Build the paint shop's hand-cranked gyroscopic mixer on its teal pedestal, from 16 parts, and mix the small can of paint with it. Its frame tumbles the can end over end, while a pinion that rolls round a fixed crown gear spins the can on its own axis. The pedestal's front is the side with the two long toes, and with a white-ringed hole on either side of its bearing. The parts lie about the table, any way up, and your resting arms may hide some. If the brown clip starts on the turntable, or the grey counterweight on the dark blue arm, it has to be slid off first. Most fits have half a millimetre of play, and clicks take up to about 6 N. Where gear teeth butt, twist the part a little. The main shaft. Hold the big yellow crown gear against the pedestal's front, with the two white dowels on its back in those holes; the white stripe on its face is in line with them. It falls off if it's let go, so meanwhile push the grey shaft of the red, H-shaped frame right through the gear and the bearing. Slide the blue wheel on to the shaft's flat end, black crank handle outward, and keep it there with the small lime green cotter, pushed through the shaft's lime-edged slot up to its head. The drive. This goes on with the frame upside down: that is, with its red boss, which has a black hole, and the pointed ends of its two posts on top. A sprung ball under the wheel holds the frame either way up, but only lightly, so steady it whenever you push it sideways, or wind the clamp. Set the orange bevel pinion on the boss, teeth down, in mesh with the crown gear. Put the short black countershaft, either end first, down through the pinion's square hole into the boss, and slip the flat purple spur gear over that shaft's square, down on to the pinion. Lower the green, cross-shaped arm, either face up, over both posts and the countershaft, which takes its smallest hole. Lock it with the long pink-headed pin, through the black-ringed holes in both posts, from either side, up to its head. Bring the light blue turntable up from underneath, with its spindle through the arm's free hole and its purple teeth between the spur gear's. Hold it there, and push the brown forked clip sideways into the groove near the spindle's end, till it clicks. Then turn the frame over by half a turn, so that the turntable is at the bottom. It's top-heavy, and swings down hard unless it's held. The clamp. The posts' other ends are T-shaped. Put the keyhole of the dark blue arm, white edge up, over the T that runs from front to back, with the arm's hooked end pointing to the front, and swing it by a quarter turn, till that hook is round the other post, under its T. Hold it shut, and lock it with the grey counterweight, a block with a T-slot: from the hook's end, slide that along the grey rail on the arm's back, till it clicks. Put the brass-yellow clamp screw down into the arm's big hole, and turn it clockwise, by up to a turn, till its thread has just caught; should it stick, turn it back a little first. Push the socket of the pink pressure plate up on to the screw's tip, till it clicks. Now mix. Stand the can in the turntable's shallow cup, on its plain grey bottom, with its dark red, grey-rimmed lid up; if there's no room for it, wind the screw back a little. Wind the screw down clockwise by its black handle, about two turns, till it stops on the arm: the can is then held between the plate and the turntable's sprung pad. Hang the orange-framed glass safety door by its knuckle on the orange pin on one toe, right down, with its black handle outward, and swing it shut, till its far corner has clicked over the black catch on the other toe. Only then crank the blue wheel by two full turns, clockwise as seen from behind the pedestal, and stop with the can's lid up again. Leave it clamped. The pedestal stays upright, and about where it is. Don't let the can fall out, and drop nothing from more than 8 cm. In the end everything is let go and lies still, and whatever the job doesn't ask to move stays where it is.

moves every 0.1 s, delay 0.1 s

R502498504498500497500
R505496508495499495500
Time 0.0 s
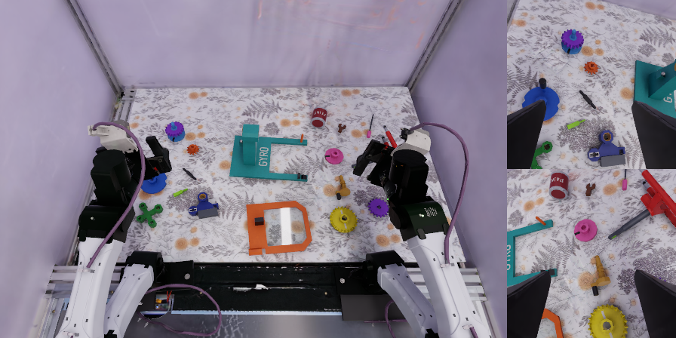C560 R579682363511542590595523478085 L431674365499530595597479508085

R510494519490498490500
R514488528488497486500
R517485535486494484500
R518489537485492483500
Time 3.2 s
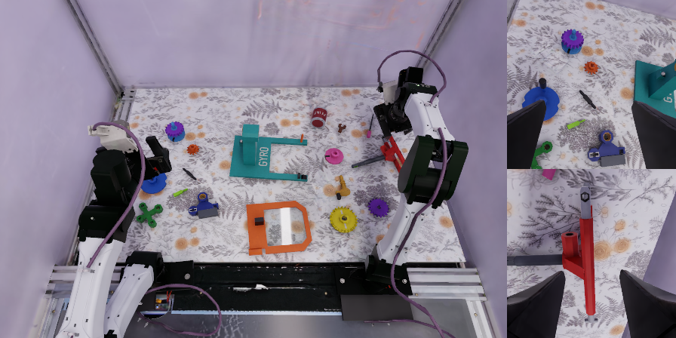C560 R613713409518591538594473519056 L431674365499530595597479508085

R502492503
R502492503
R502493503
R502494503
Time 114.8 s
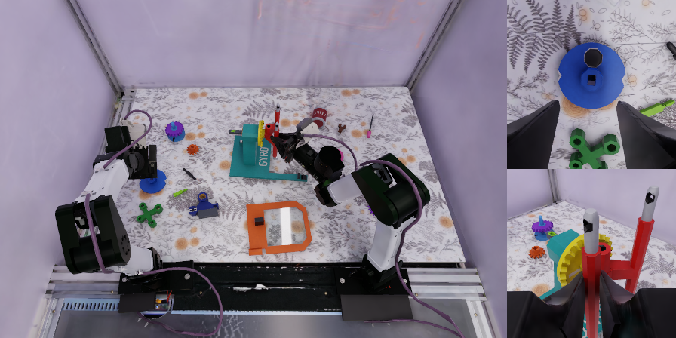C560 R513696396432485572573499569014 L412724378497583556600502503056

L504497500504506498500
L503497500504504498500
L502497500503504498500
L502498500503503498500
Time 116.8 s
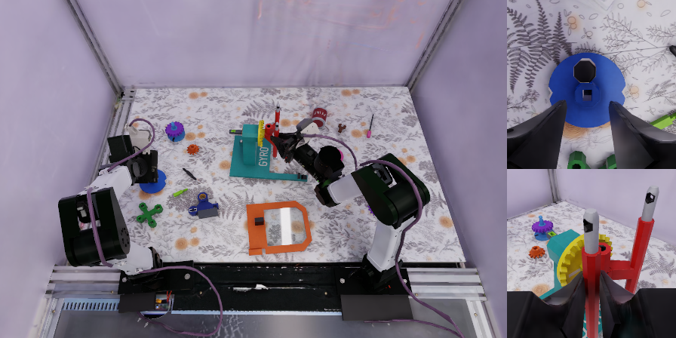C560 R513696396432485572573499569014 L412732380502579561600500498041

L499516501
L499515502
L499515502
L499514501
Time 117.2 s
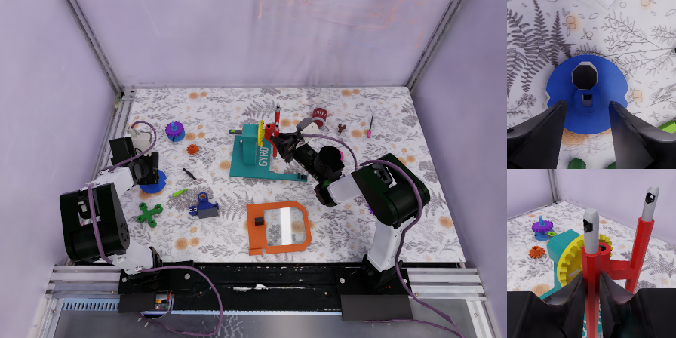C560 R513696396432485572573499569014 L412735381502579561600500498041

L499512500
L499509499
L499508500
L500508499497499501500
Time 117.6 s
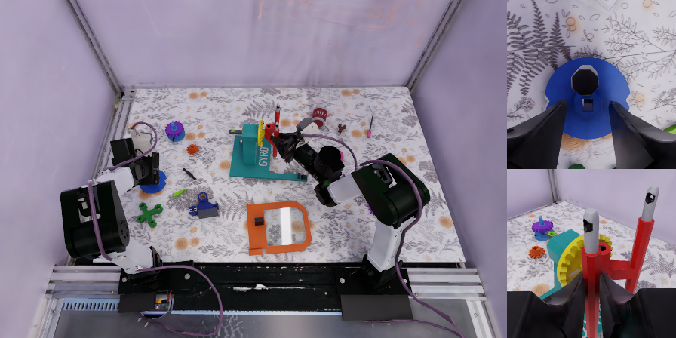C560 R513696396432485572573499569014 L412736381501579561600500498041

L500508499497499501500
L499507498497499500500
L499504499
hold
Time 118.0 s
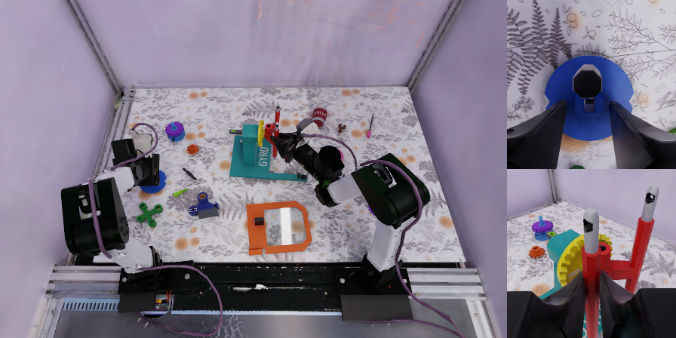C560 R513696396432485572573499569014 L412738380501581559600500498041

hold
hold
L500499501500500500460
L500499501500500500460
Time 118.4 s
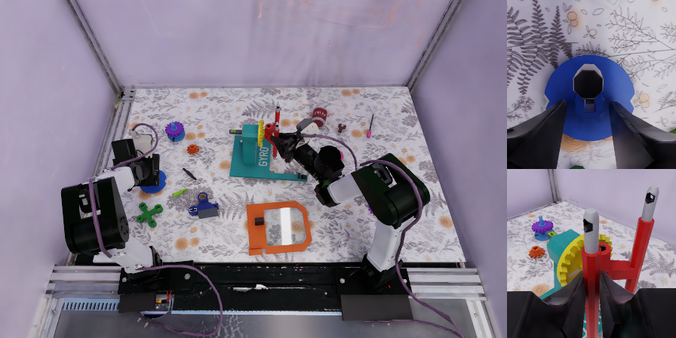C560 R513696396432485572573499569014 L412738380501581559600500498029

L500499501500500500472
L500499501500500500474
L500499501500500500474
L500499501500500500474
L500492501
L500485500
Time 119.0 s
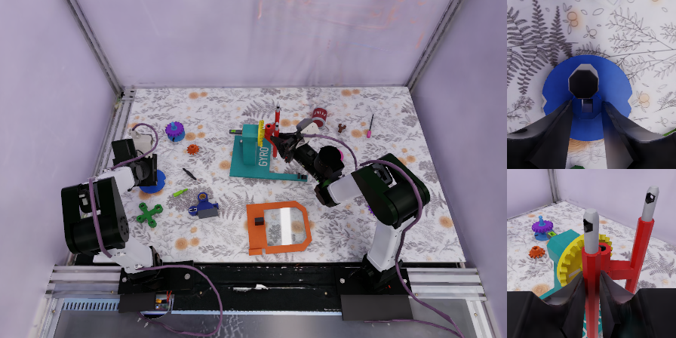C560 R513696396432485572573499569014 L412738380501581559600500498027

L501475501
L500466502
L500462504503500501490
L501462504504500501490
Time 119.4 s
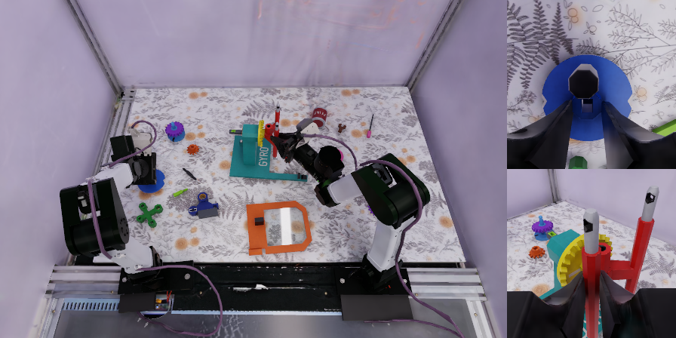C560 R513696396432485572573499569014 L412733380501582557600500499027

L502474502503500500490
L503484499
L503489499
L502489501
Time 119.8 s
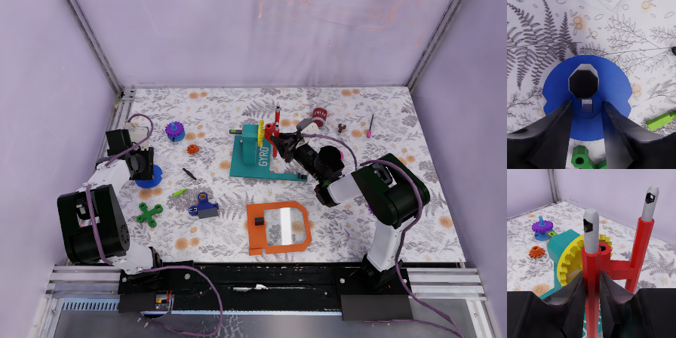C560 R513696396432485572573499569014 L411730380500582557600500499027

L502488503504501500490
L502487504505501501490
L501487505505501501490
L502490504504501500490
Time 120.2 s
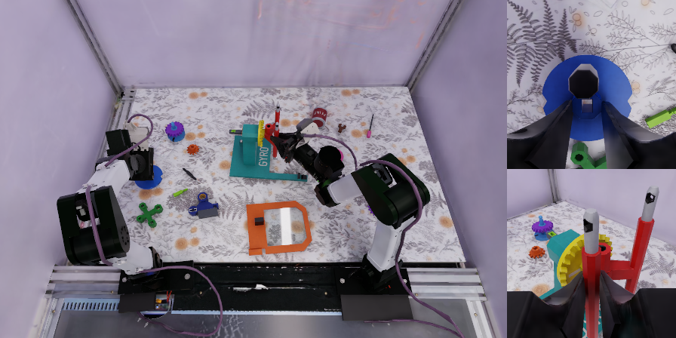C560 R513696396432485572573499569014 L412728380500582557600500499027

L501496503
L501500502
L501501502
L501501502
hold
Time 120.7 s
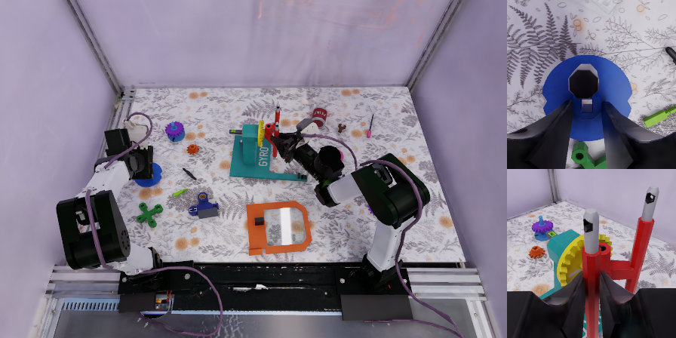C560 R513696396432485572573499569014 L412727380500581559600501499027

hold
hold
hold
hold
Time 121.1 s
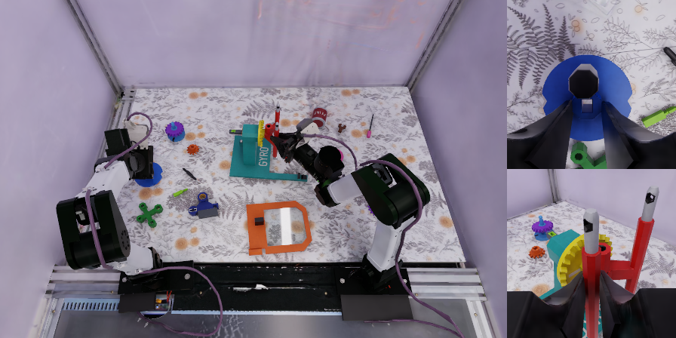C560 R513696396432485572573499569014 L412726380501580559600500498027

hold
hold
hold
hold
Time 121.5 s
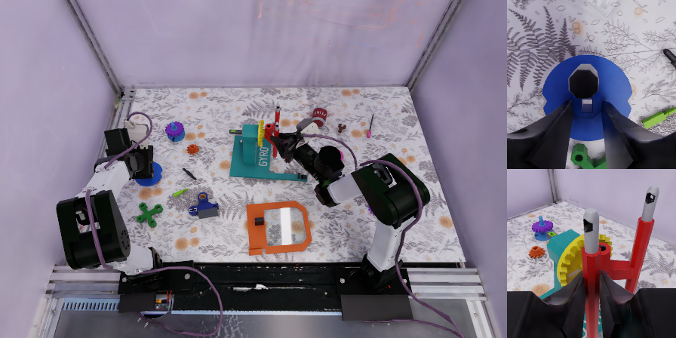C560 R513696396432485572573499569014 L412726381501580560600500498027

hold
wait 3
L504499506502499497490
L508499512504498494490
L516497523508496487490
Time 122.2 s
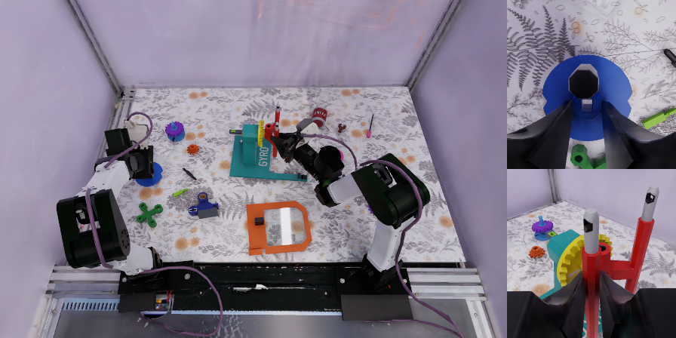C560 R513696396432485572573499569014 L412727382502580560600499499027

L523495532511494482490
L528492538513494478490
L531489541514494476490
L533485541514495474490
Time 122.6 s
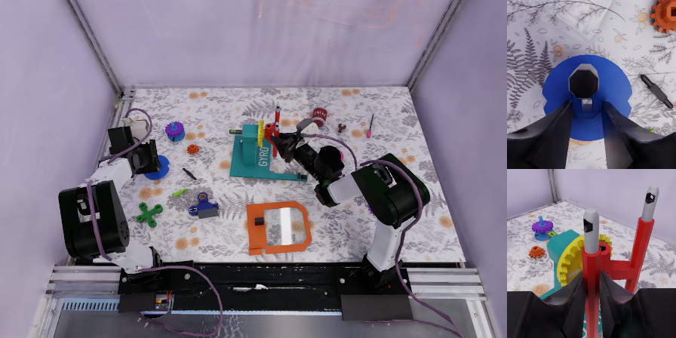C560 R513696396432485572573499569014 L419727390511574567598482504027

L533482541514495473490
L535480538513496472490
L535478536513497472490
L536477533511499471490
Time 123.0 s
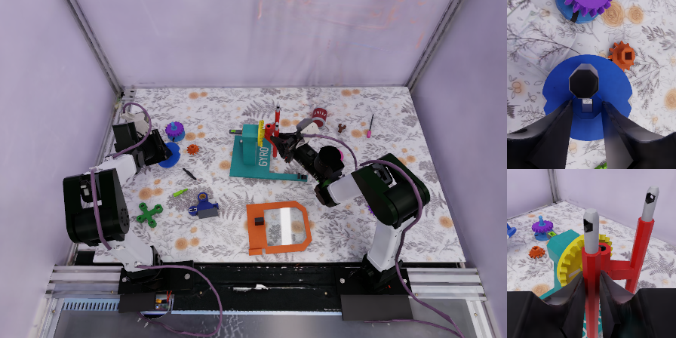C560 R513696396432485572573499569014 L427725401524562575591458506027

L537476531511500471490
L537474528510501470490
L538474524509503470490
L538472520508504470490
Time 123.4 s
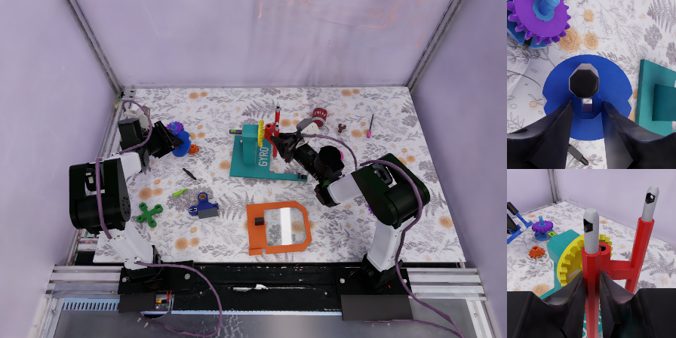C560 R513696396432485572573499569014 L437722408537549579577436504027

L537471518507506470490
L537470514506507471490
L537470510505509471490
L537471505503510472490
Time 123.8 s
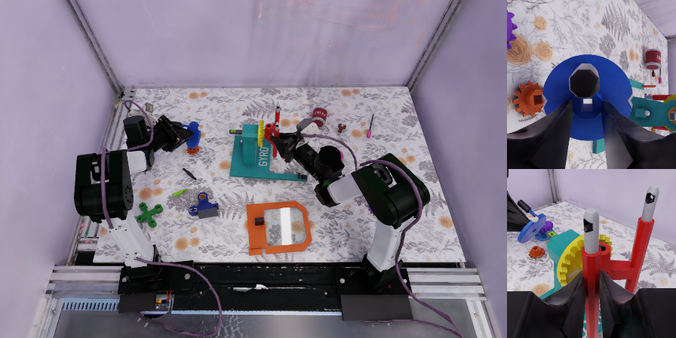C560 R513696396432485572573499569014 L445718413550536579559420499027

L536472502502512472490
L535474497501513473490
L534475494500514473490
L533477489498515474490
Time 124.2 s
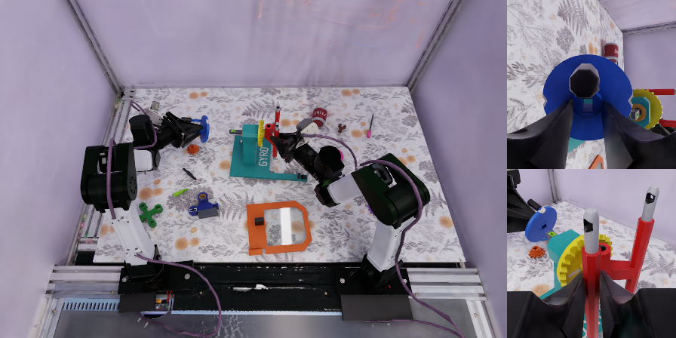C560 R513696396432485572573499569014 L456712414566520573533406496027

L532477486497517475490
L529479484496517478490
L525481483496516481490
L520484483497514485490
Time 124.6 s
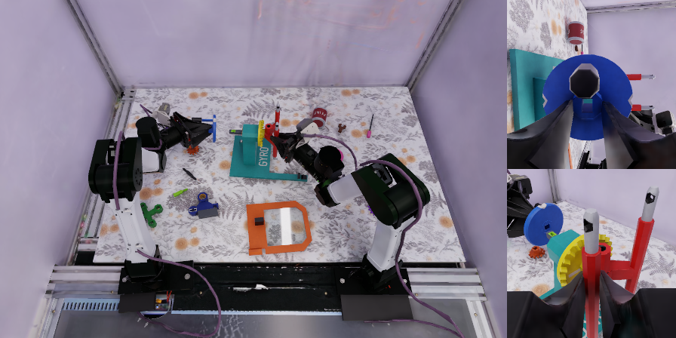C560 R513696396432485572573499569014 L464709411578507562511401498027

L518488486498510490490
L515491490499507493490
L514493493500504495490
L512495495499503497490
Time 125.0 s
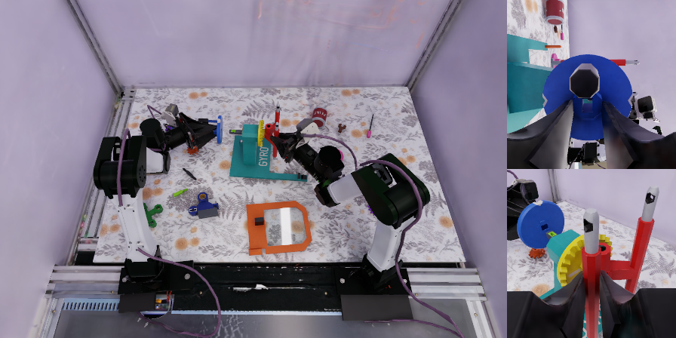C560 R513696396432485572573499569014 L469706408584501555502400499027

L510498496499502497490
L509499497
L509499498
L507500498
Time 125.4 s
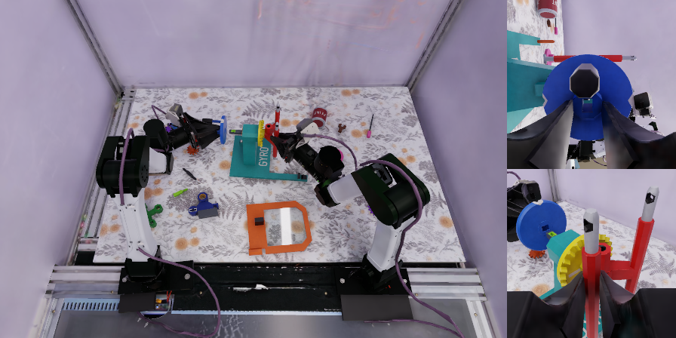C560 R513696396432485572573499569014 L472705407585500553500400499027

L504500499
hold
hold
hold
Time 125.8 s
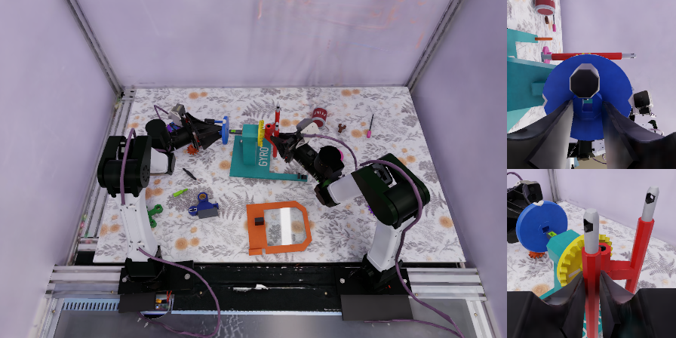C560 R513696396432485572573499569014 L473705407585499552500400499027

hold
hold
L500502500
L500502499
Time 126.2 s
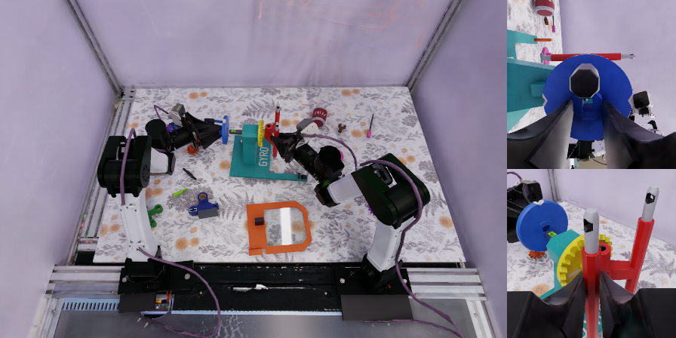C560 R513696396432485572573499569014 L473705407585499553500400499027

L500502499
L500502499
L500502498
L500502498
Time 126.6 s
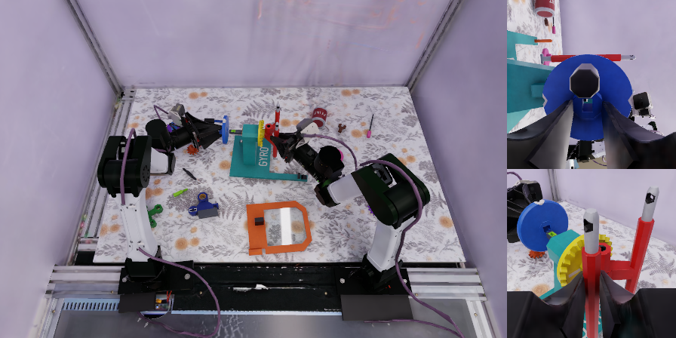C560 R513696396432485572573499569014 L473705407585499553500400499027

L500502499
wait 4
L500501500
hold
L500501499
L500502499499500501490
L500502499
L500503499
L500503499
L500502499
L500502499
L500502499
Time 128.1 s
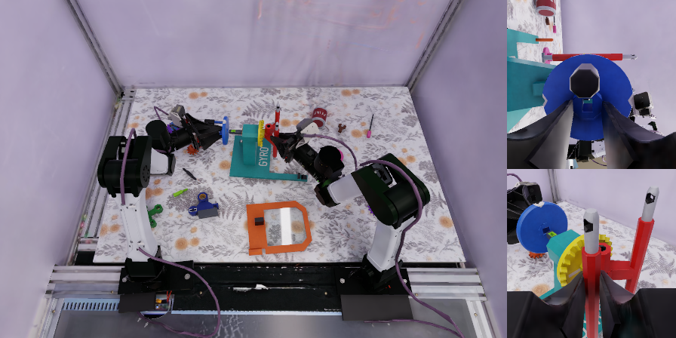C560 R513696396432485572573499569014 L473706407585500553500400500027

hold
hold
hold
L500498500
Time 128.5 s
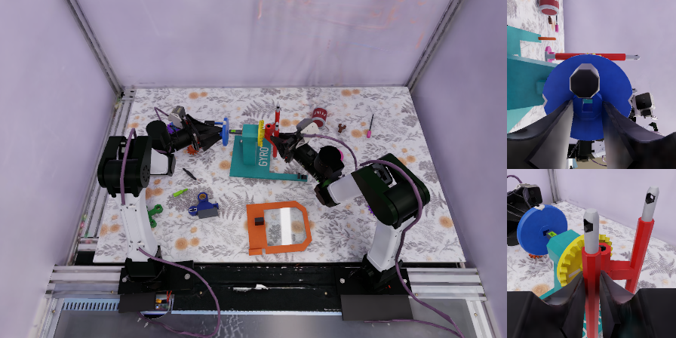C560 R513696396432485572573499569014 L473707407585501553500400501027

L500497500
L500497500
L500497500
L500497500
L500497500
L500498500
L500497500
L500497500
L500496500
L500496500
L500496500
L500496500
L500496500
L500496500
L500496500
L500498500
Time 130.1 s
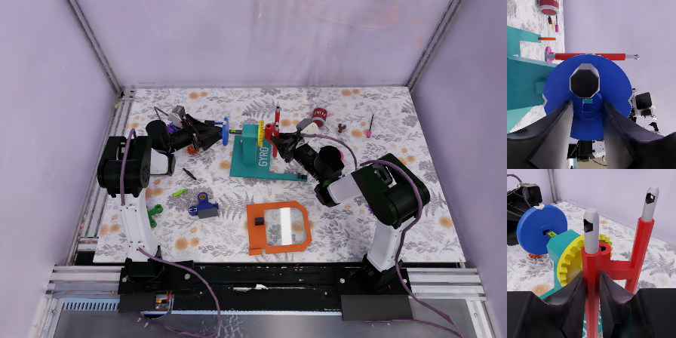C560 R513696396432485572573499569014 L473706406585501553500400500027

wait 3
L501501500
L502501500
L503502500
L503502500
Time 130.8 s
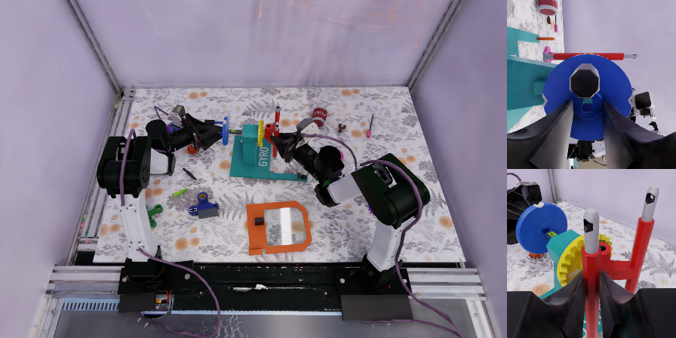C560 R513696396432485572573499569014 L473706406585501553501400500027

L503502500
L503502501
L503502501
L503502501
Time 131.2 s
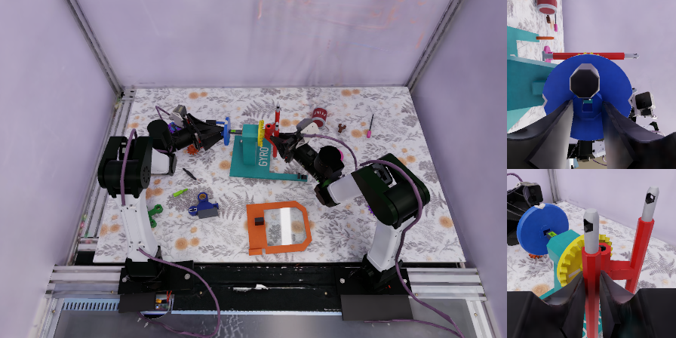C560 R513696396432485572573499569014 L474706406585501552501400500027

L503502501
L503502500
L504502500
L505501500
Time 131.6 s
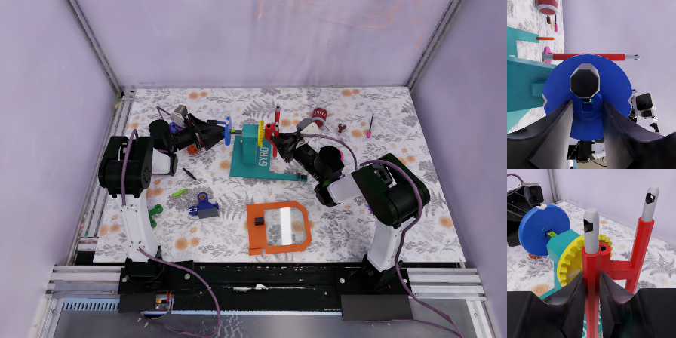C560 R513696396432485572573499569014 L475706406585501553501400501027

L504501500
L503501500
hold
hold
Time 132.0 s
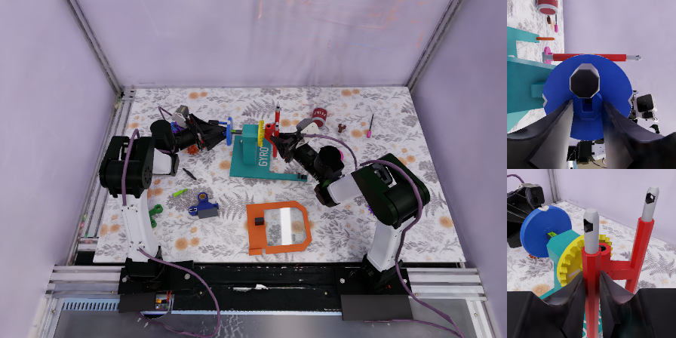C560 R513696396432485572573499569014 L476706406585501553501400501027

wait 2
L501500500
L502500500
L504500499
L505500499500500499490
L507500499
L508500499
L510500499
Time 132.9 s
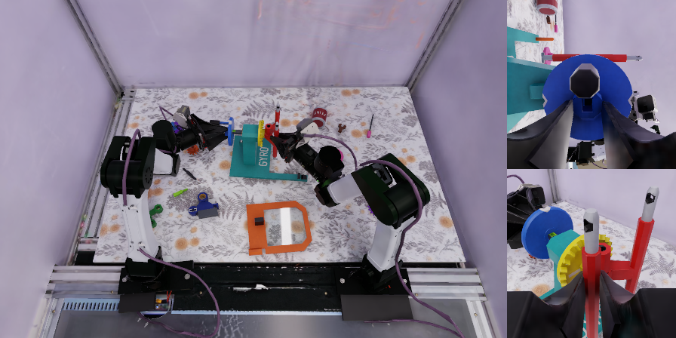C560 R513696396432485572573499569014 L477706406585501553501400501027

L512500499
L513500499
L513500499
L511500499
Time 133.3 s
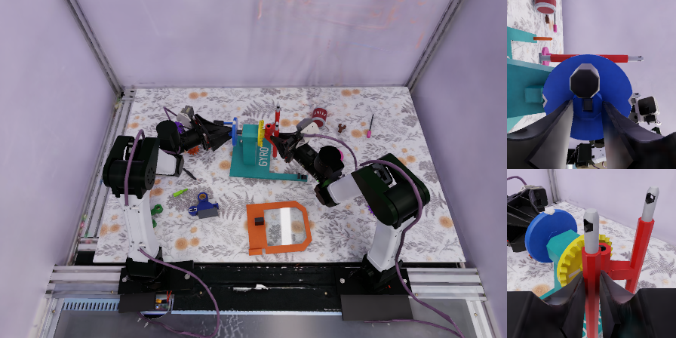C560 R513696396432485572573499569014 L481706406585501553501400501027

L510500499
L509500498
L510500498
L508500498501501499490
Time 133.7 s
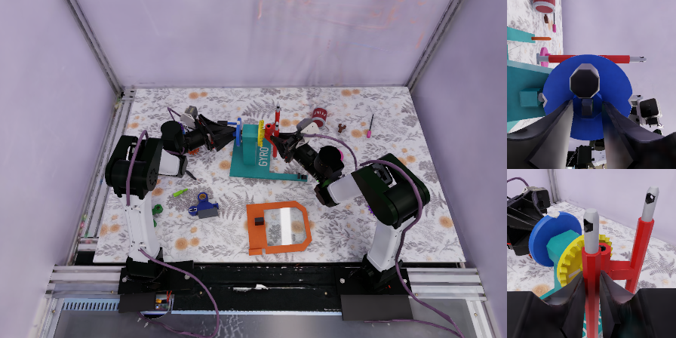C560 R513696396432485572573499569014 L483706406584501554501400501027

L506500498
L506500497
L506500497
L505500497
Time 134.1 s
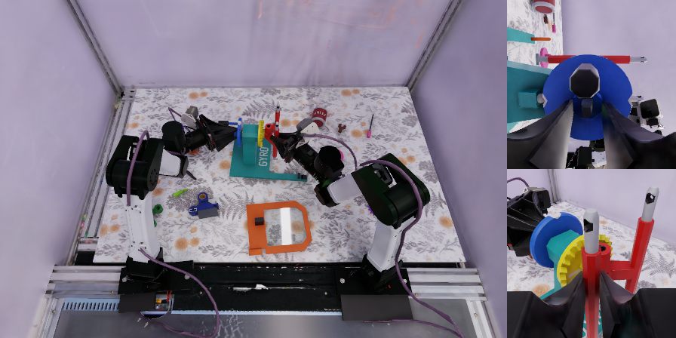C560 R513696396432485572573499569014 L484706406584501554501400501027

L505500497
L504500498
L503500498
L503500498
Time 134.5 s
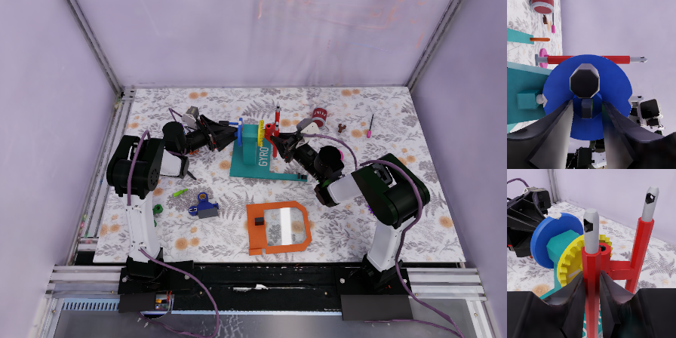C560 R513696396432485572573499569014 L484706406584500554500400500027

L503500498
L503500498
L503500498
L503500498
L503500498
L503500498
L503500498
L503500498
L502500499
L500500500500500500490
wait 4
L500500500500500500514
L500500500500500500514
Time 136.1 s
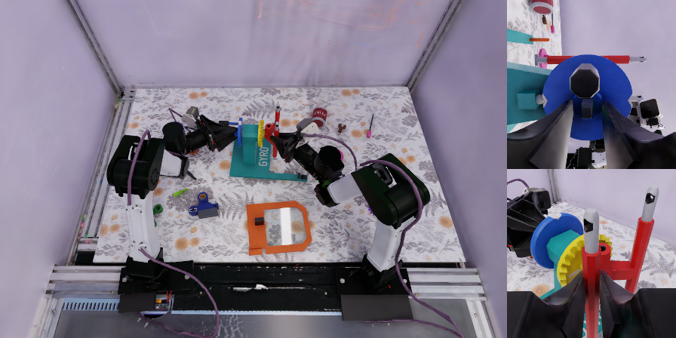C560 R513696396432485572573499569014 L484706406584500554500400500027

L500500500500500500513
R499501498 L498502501
R499501498 L498503501
L498503501
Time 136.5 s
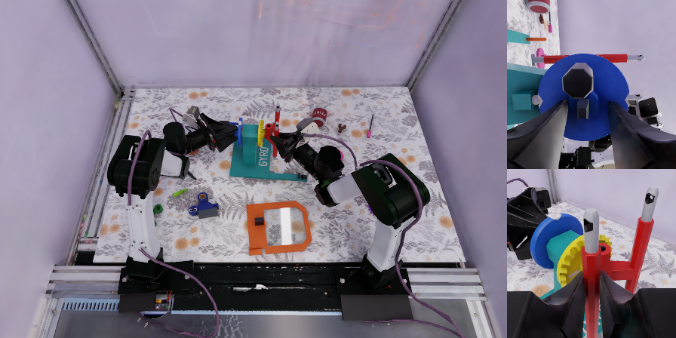C560 R513695396432485572573499569014 L485705405584499554499400499039

L498503501
L492503501
L486503500
L478503499
L472503497
L469504498
L469504501498496501500
L470502503499494501500
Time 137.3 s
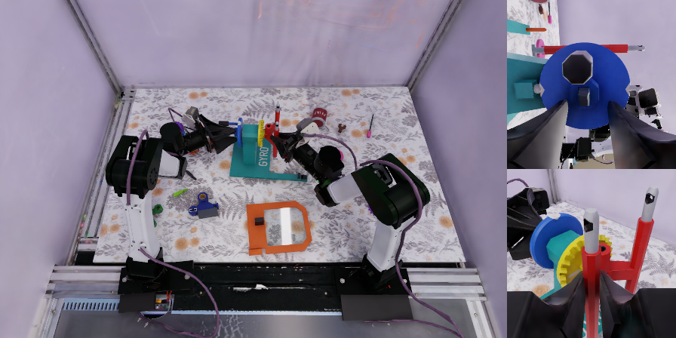C560 R513695396432485572573499569014 L482706403587499549499400499039

L472501503499494501500
L473500503499494501500
L472498505500494501500
L472497505500494501500
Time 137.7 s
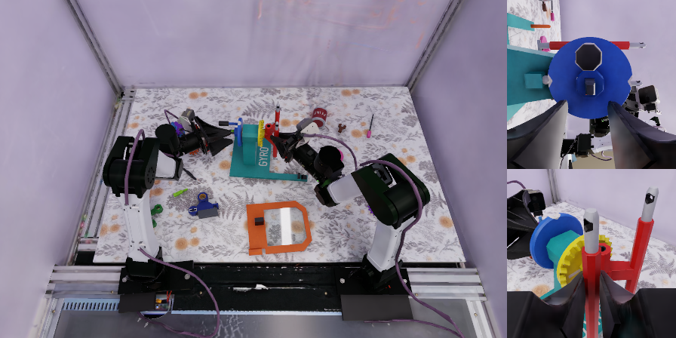C560 R513695396432485572573499569014 L480707402587499549499400501039

L472497505501494501500
L476497505501493501500
L479497505501493501500
L481496505501494501500
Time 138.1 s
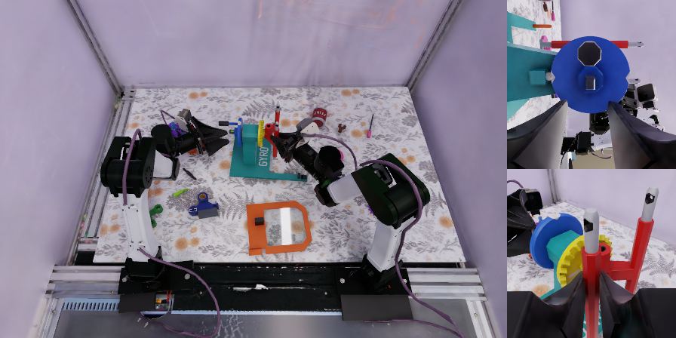C560 R513695396432485572573499569014 L477707402587499549499400501039

L482496505501494501500
L482496506501493501500
L484496506501494501500
L489497505500495501500
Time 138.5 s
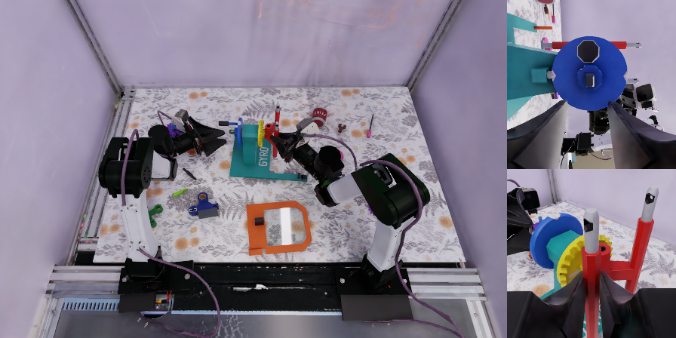C560 R513695396432485572573499569014 L474706402586499552499400500039

L496500503
L499503502
L500505501
L500504501
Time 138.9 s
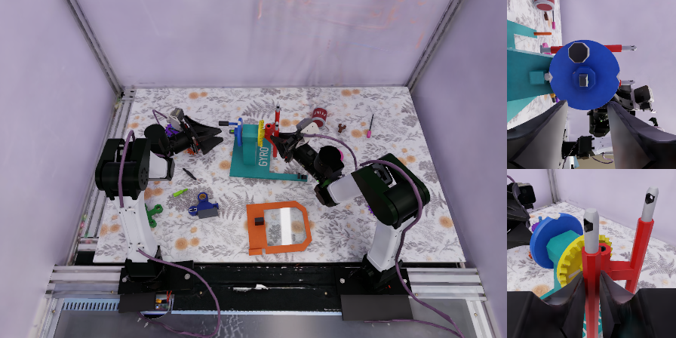C560 R513695396432485572573499569014 L472705403585499553500400499039

L501503501
L501502500
hold
hold
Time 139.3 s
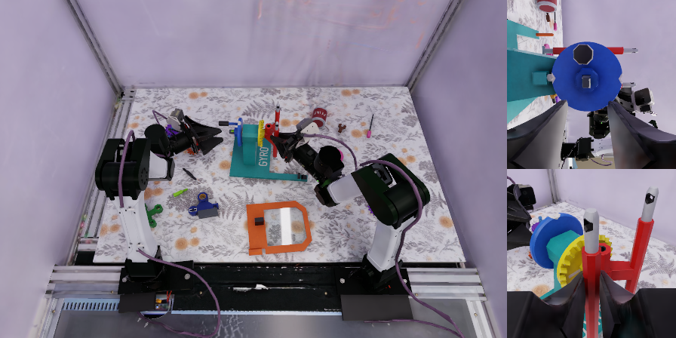C560 R513695396432485572573499569014 L472706403584500554500400501039

hold
L496502503497498500500
L491503507493495500500
L482506511487491499500
L473507515482487499500
L467508515478485499500
L465510513476484499500
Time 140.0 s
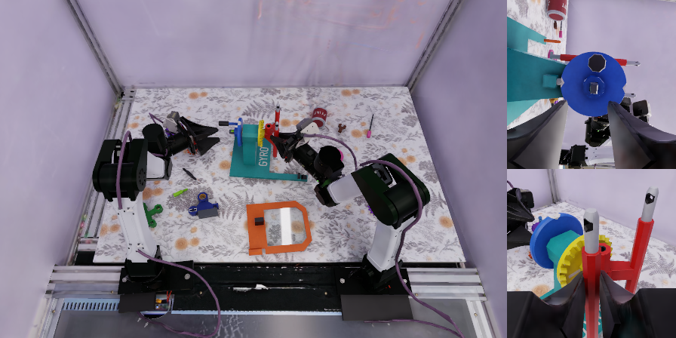C560 R513695396432485572573499569014 L467708407578508562500401514039

L466513509474484499500
L467517505472484498500
L467520501471484498517
L467521497471484498517
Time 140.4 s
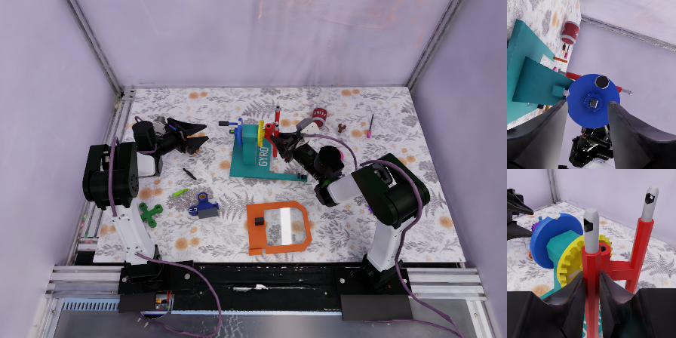C560 R513695396432485572573499569014 L457711410568523570496406535044

L467522493471484498512
L467522489471484498500
L468523484471484498500
L469523480471484498500
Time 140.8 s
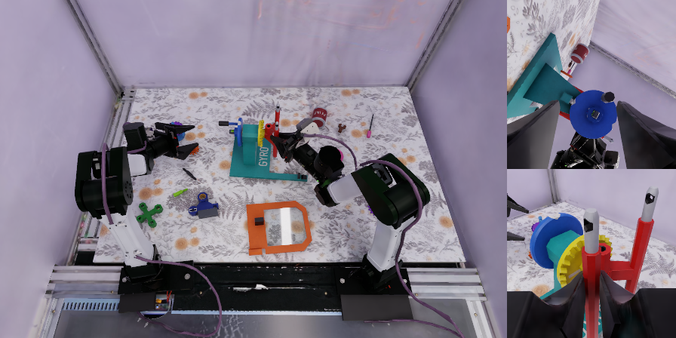C560 R513695396432485572573499569014 L447716408557541572490417555056

L471523475470484497500
L472523472470485497500
L473522468470485497500
L475522464470485497500
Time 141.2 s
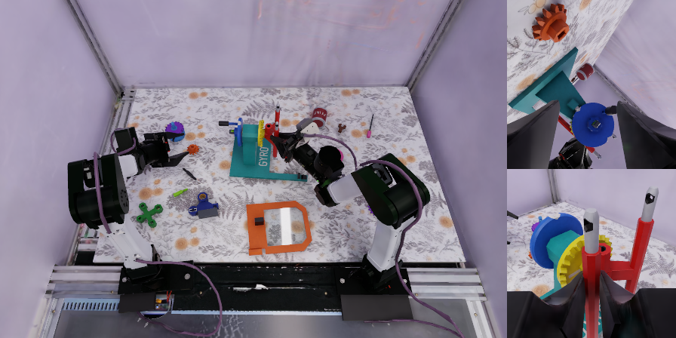C560 R513695396432485572573499569014 L438721402546558567481433571056

L477520460470485497500
L479519456469485497500
L482518451469486497500
L484517447468486496500
